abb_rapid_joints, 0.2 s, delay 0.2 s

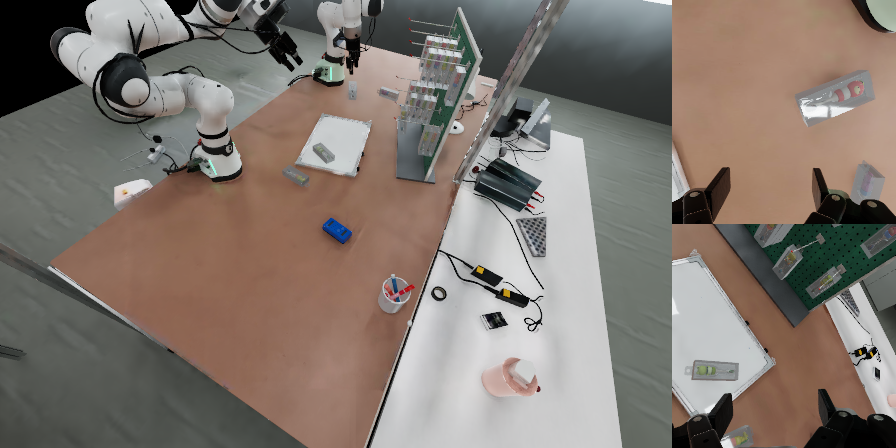R joints 93 -69 -16 -161 -58 104 22, 246 -274 430, 67 19 -72, 73 -36 58, 76. L joints -90 -42 41 -162 41 117 96, 226 314 208, 9 16 -98, -7 99 15, 71. Camera 851 -1152 876, -24 55 -80, 88 47 6
T_ROB_R: MoveAbsJ [92.9,-69.5,-16.2,-161.1,-57.5,103.7,22.0], vmax, fine, tool0;
T_ROB_R: g_MoveTo 76.1;
T_ROB_L: MoveAbsJ [-89.8,-41.8,40.7,-162.1,41.3,116.5,96.0], vmax, fine, tool0;
T_ROB_L: g_MoveTo 71.3;

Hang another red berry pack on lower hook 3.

T_ROB_R: g_MoveTo 75.8;
T_ROB_L: MoveAbsJ [-99.3,-31.2,48.4,-155.0,36.5,111.5,116.2], vmax, fine, tool0;
T_ROB_L: g_MoveTo 71.7;
